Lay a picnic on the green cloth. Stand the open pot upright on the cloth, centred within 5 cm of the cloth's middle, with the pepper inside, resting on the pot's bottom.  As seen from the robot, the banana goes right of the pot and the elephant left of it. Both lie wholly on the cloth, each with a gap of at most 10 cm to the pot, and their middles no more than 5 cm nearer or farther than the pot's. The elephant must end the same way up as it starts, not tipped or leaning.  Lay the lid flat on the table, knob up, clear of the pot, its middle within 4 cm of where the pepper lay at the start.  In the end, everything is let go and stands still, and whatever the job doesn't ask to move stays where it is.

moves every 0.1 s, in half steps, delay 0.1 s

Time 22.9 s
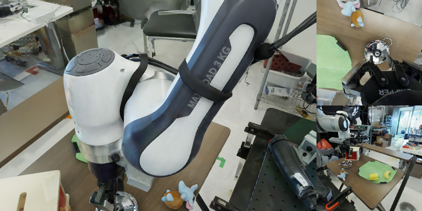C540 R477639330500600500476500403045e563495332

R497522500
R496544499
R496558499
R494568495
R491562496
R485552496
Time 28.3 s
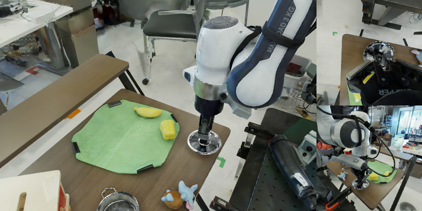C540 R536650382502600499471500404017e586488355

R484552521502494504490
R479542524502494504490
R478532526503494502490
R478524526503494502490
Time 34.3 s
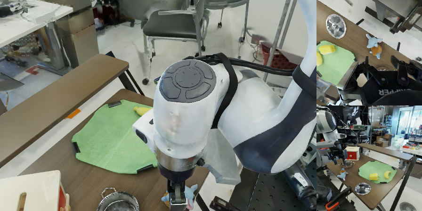C540 R510638336500598519504519402069e573481323

R502574514
R498592519
R495586516
R492574514
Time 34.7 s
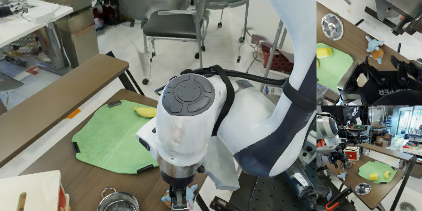C540 R511647338500598518503518402069e568485324

R488552509
R487534508
R488516506
R491506506
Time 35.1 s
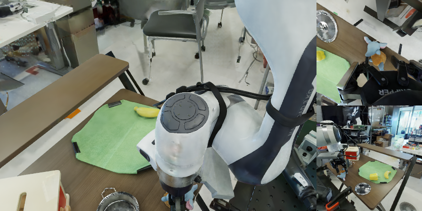C540 R511655339501598518503518402069e562492324

R494500505
R495498504
R496498505
R498498503
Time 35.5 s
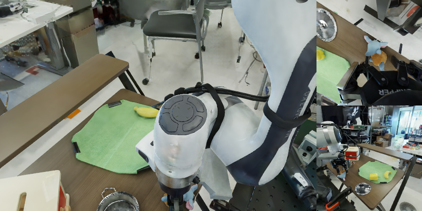C540 R510656339500598518503518402069e562493324

hold
hold
hold
hold
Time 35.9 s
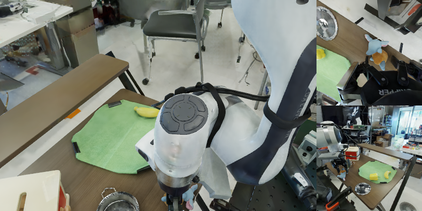C540 R509656339499598519504519402069e561493323

hold
hold
R503500500500500500460
R503500500500500500460
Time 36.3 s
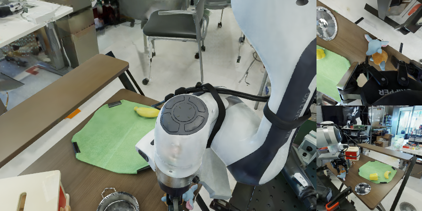C540 R509656339499598519504519402068e561493323

R503500500500500500460
R501500498500500500460
R501498498500500500460
R501498498501500498466
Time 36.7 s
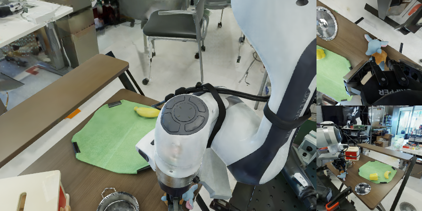C540 R510656340499598519504519402033e561493323

R501498498501500498467
R503498500501500498467
R502498501501500498467
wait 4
R496478505500502500490
